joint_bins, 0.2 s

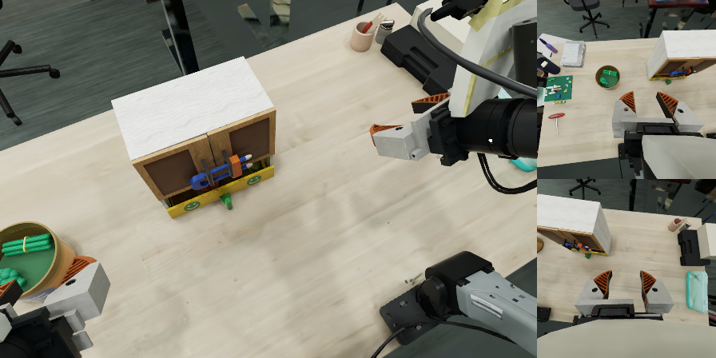R joints -5 48 68 -66 -8 -8, 234 -243 279, 70 8 -71, 12 -99 0, 74. L joints 7 48 68 -66 11 9, 234 243 283, 71 -9 -70, -11 -99 1, 60. Camera 66 58 659, 41 -21 -89, -46 -89 0

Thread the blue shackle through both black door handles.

129 127 127 129 130 129 177 127 128 128 128 126 127 142
